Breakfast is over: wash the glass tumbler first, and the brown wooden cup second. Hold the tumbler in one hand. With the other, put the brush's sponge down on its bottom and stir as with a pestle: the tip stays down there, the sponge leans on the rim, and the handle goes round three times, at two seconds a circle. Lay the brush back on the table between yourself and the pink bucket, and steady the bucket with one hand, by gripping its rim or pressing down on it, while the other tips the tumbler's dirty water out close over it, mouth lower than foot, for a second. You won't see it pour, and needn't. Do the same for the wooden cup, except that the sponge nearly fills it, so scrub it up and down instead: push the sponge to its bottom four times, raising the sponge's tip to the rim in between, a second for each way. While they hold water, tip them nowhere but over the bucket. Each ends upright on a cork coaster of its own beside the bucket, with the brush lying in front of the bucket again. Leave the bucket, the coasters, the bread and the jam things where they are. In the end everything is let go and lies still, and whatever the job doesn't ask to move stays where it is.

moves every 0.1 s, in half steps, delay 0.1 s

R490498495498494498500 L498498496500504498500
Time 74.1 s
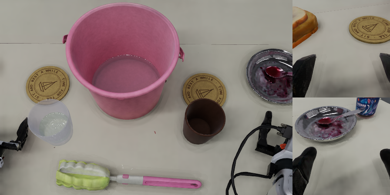C565 R576662309533533588593502464083e542645227 L426664315510534594599506487083e429647226

R479496487496486496500 L498496492502510496500
R459490476492474492500 L493492486504518494500
R444484471491466488500 L487486483506522494500
R434482467489460489500 L489484479508526492500
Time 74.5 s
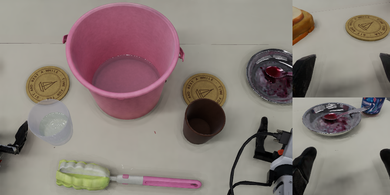C565 R573662306526536590596497473083e543644223 L426664313518533593598504480083e428646225

R430480465489456489500 L491482476509530490500
R428480464489456489500 L495482474509532490500
R428482462489456487500 L495482474509532490500
R430482461489458487500 L501482474509532490500
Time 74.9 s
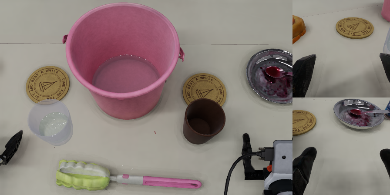C565 R561659299506541591599489499083e546640214 L426662309537528589592499462083e424643224

R432484461487458487500 L503484476510532492500
R434486463487458489500 L509482478512532491500
R434488463487458489500 L511482479512532493500
R436492465487458489500 L515484479512532493500
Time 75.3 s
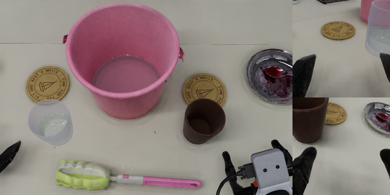C565 R549656293486547587595481526083e550635208 L429660305556521580583496444083e422642225

R436494467487460489500 L517486479512532493500
R438496471487460489500 L525490479512532493500
R440500471485460487500 L531492478512532495500
R443504475485460487500 L531492480510530496500
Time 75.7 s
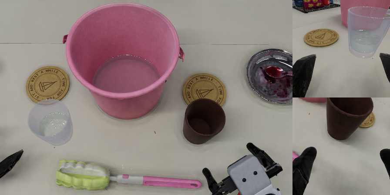C565 R538654287468554578583477551083e555629207 L433658301571514569570497428083e421642228

R443506477485460487500 L529492483508526496500
R445508483485460487500 L521494487506520498500
R445510485485460487500 L516496491506514498500
R447512487485462487500 L506498496504508498500
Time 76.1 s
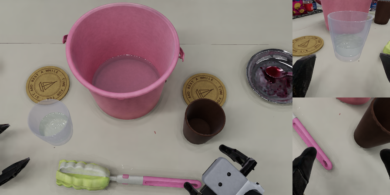C565 R526654284454563562565476572083e560625212 L438658298581510558558499419083e421642231

R447514485485462487500 L502498500e486488503
R447514485483462487500 Le482486499
R447516485483462487500e513480569 L498496502
R449516483483462487500e508482572
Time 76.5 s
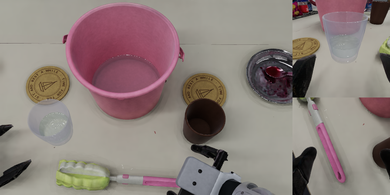C565 R516655282445570545542477588083e563623223 L439658298583508555555499417083e420641232

R455518480481466489500 L494498500
R467518486484476493500 L494498500
R477516489488482493500 L494498500
R482512493490486493500 L496498502
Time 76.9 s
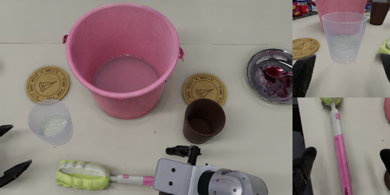C565 R507656279441576527521482596083e563621234 L439658298583508555556499417083e419641231

R486508501494488492500
R490508502496490492500 Le488490499
R492508502496492494500 Le488488499
R490504504498492494500
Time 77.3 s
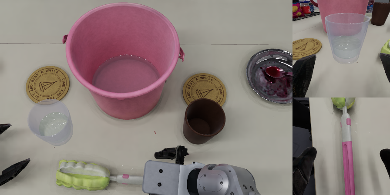C565 R504657278441579518511486598083e562621239 L438657298582508556556500417083e419640231

R490504506498492496500 L504502498
R492502506498494496500
R498502508
R502500510
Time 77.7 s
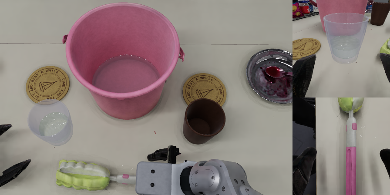C565 R501658277442580512504488599083e561621243 L439657298583508556556499417083e418639231

R505500512
R505498514
R505498514
R505496514
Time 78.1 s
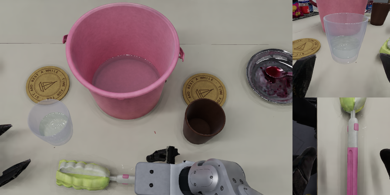C565 R501658277442581511504489599083e561621243 L439657298583508556556499417083e418639231

R502496510
R502496508
R500498506
hold
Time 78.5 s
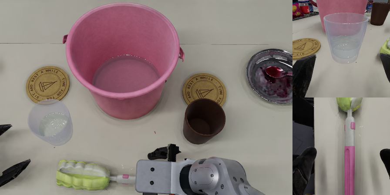C565 R501658278443581513505488599083e560621243 L439657298583508556556499417083e418639231

hold
hold
hold
R498512502500498500460 L517502511
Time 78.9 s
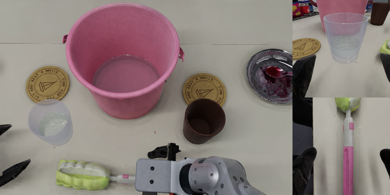C565 R501658278443581513505488599083e560621244 L439657298583508556556499417083e418639231

R494522506500498500460 L531504522
R486532507500496500465 L550506532
R484532505500496500484 L556508531
R486530505500498498494 L553508527
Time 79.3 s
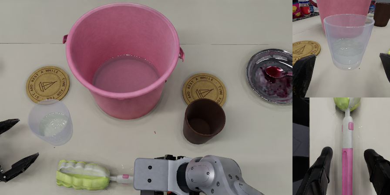C565 R500661279442581513504488599038e559623244 L443658302582508557557499418083e419640233

R490526502 L545506522
R492518502 L533504516
R492514500 L529504513
R490512501 L525502513
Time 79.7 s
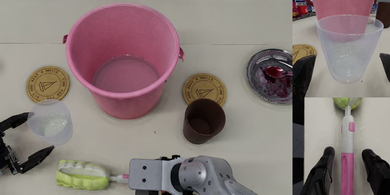C565 R498665280443581512504488599035e557625245 L449659305582508557557499418083e421641236

R492512500 L525502513
R492510500 L523502511
R492508500 L522504509
R492508498 L523502511
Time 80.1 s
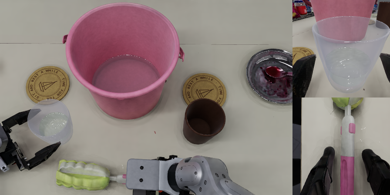C565 R497667281443581512504488599035e556626246 L452659307582508556557499418083e422642237

R494510498 L521502511
R494506498 L516502507
R496504498 L512502503
R496500498 L510498501
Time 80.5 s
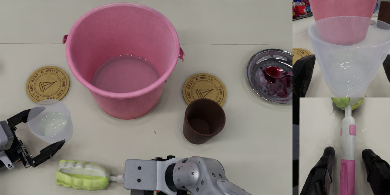C565 R497668281443581512504488599035e556627246 L454659308582508556557499418083e423642238

R496500498 L508498502
R496500496 L508498502
R498500496 L506498502
L504498500
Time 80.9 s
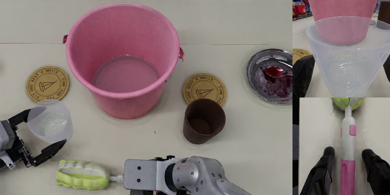C565 R496668281443581512504488599035e556627246 L454659309582508556557499418083e423643238

hold
hold
hold
hold
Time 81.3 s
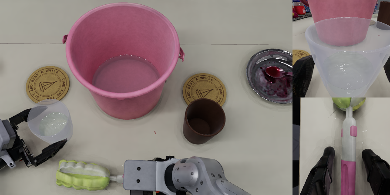C565 R496668280443581512504487599035e556627246 L455659309582508556556499417083e423643238

R500500500500498500465 L500500500500500500460
R500500500500498500465 L500500500500500500460
R500500500500498500479 L500502500500500500460
R502500502500500500491 L500500500500500500460
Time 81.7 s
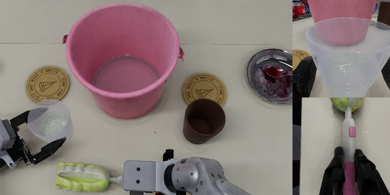C565 R496668280443581512503488599008e556627246 L455659309582508556556499417075e423643238

R502500502500500500494 L500500500500500500460
R502500502500500500494
R500500502500500500494
R500478502 L500498500
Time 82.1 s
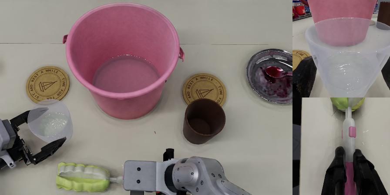C565 R496668280443581511502488599007e556626247 L455659309582508556556499417075e423643238

R500456502 L500494500
R498430502508492498494 L500490500
R498420500514484495494 L500486500
R498434500514484495494 L498484500
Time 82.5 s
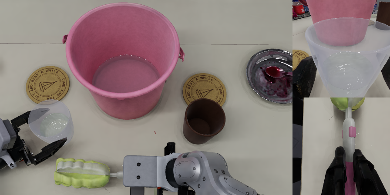C565 R497660282444582513500484599006e557623249 L455659308583509555556498417075e423642238

R498444500518480493494 L498476500504498500490
R500448504522474491494 L500468500504496500490
R502442508527470487494 L504462498506492498490
R501442510529468487494 L506460496506490498490
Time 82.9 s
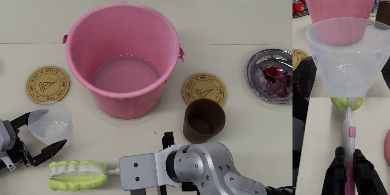C565 R497649283447583516486472595006e558616252 L456658307582511556557497418075e422642235

R499442510531466486494 L510464492508486498490
R501444510531466486494 L510470492508484500490
R501444512531466484494 L511474489508484498490
R503442514531468484494 L513478489508484500490
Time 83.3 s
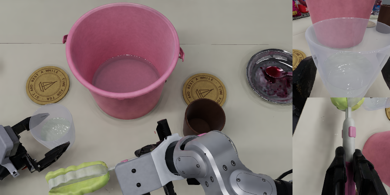C565 R497639284450584521464458583006e559609254 L457656305577511562563497422075e421642229

R503440516531468486494 L513480487508484500490
R503440516531468486494 L513480485508484500490
R503438518531468486494 L515482485508486500490
R503436518533468486494 L515482487508488500490
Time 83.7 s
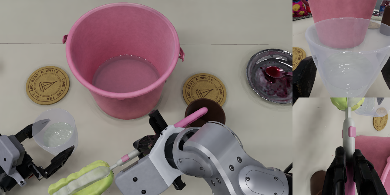C565 R498629286453584527444448564006e560603255 L459655302571511570570497429075e423642223

R505438518531470488494 L513482489508490500490
R503436518531470488494 L513484489506492498490
R501438520531470488494 L512486491506494498490
R497440520533468488494e496468502 L510486494506494498490
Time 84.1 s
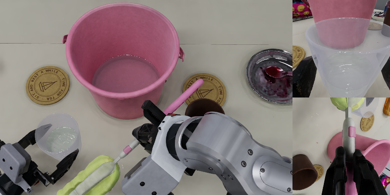C565 R498619288453582533429443541006e559598255 L461655300566511574575498434075e424643219

R493446518533468488494e494470504 L508486496506496500490
R489454515531470488494 L508486494506496500490
R481462513527468489494 L506486496
R477462515529470489494 L506486498
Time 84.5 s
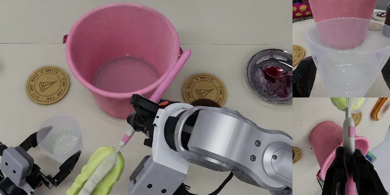C565 R496610290452578541419443513006e558594256 L462655299564511576577499436075e425643217

R471466515530470491495 L504486500
R469470516532470490495e481482519 L504488500
R463474514532470492495e479482519 L504488500
R457480514532468492495 L504488500
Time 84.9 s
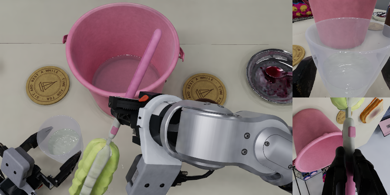C565 R491604292449573545415449485006e554592261 L462654299563511577577499436075e425643217

R451484512530468493495 L504488500
R449482515530468493495 L502490500
R449482515532470492495 L502496500
R451482514532470494495
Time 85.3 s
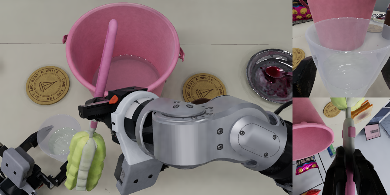C565 R482602293442567547419459459006e549590265 L462653299564509577577500436075e425643217

R451482514532470494495
R451482514532470492495
R449482515532470492495
R449482515532470492495
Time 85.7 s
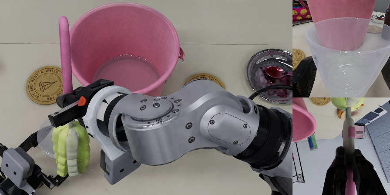C565 R472599295435560547428473436005e542589269 L462653299564508577577500436075e425643217

R449480515532470492495
R451480512532470492495
R471486511522480497495
R475492511520484497495
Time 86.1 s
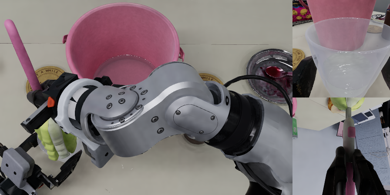C565 R463597296429555544441489420005e535588273 L462653299564509577577500436075e425643217

R472494509518484499495
R470498507518484497495
R482494509512490499495
R492500506506496502495
